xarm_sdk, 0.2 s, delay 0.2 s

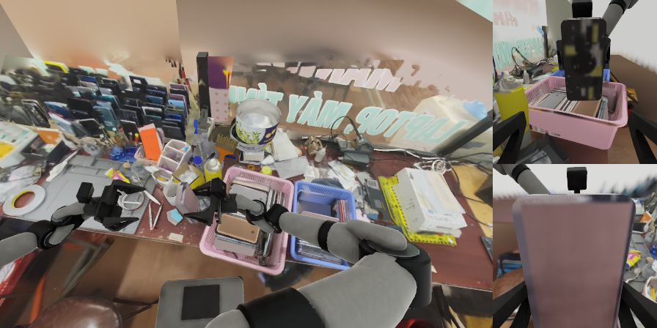R 326 -33 263, 4 100 -6, 100 -4 -4, 67. L 338 118 244, 1 -99 11, -100 -1 0, 89. Camera 96 -135 814, 55 -10 -83, -6 -99 8
right.set_servo_cartesian([326.1, -33.2, 262.6, -146.3, -85.5, 54.0])
right.set_gripper_position(634)
left.set_servo_cartesian([338.0, 117.7, 244.1, -1.7, -83.6, 92.4])
left.set_gripper_position(840)

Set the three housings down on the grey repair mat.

right.set_servo_cartesian([339.2, 32.4, 273.7, -2.3, -81.4, -87.4])
right.set_gripper_position(497)
left.set_servo_cartesian([339.9, 106.8, 249.0, 0.1, -71.4, 90.1])
